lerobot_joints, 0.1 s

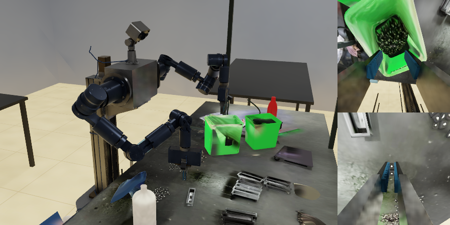R joints 136 -105 43 75 26 -116 -44, 453 -182 43, 0 -1 -100, -99 -17 0, 8. L joints -153 -84 141 -92 -59 123 -74, 519 271 262, 1 0 -100, 12 -99 1, 41. Torso joints 529. Base. Camera 940 -1519 911, -37 86 -34, 92 39 0
{"right_j1.pos": 135.6, "right_j2.pos": -104.5, "right_j3.pos": 43.2, "right_j4.pos": 75.5, "right_j5.pos": 25.9, "right_j6.pos": -115.8, "right_j7.pos": -44.4, "right_grip.pos": 9, "left_j1.pos": -153.4, "left_j2.pos": -84.4, "left_j3.pos": 140.6, "left_j4.pos": -91.8, "left_j5.pos": -58.8, "left_j6.pos": 122.8, "left_j7.pos": -74.0, "left_grip.pos": 44, "t1.pos": 529.0, "forward.pos": 0.0, "left.pos": 0.0, "turn_left.pos": 0.0}

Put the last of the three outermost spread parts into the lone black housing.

{"right_j1.pos": 138.7, "right_j2.pos": -102.9, "right_j3.pos": 49.3, "right_j4.pos": 70.3, "right_j5.pos": 24.3, "right_j6.pos": -114.4, "right_j7.pos": -54.7, "right_grip.pos": 2, "left_j1.pos": -153.4, "left_j2.pos": -84.4, "left_j3.pos": 140.6, "left_j4.pos": -91.8, "left_j5.pos": -58.8, "left_j6.pos": 122.8, "left_j7.pos": -74.0, "left_grip.pos": 43, "t1.pos": 529.0, "forward.pos": 0.0, "left.pos": 0.0, "turn_left.pos": 0.0}
